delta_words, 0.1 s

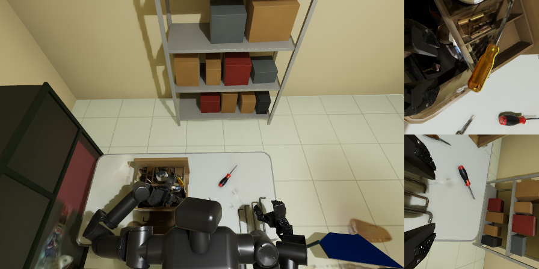R 311 1204 379, -20 58 79, 97 -1 25, 82. L -184 1328 454, 29 91 30, 86 -12 -49, 45. Camera 1392, -2 82 57, 100 2 0

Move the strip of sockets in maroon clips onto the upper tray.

L right 1 down 5 near 1 tipaway 0 close 1
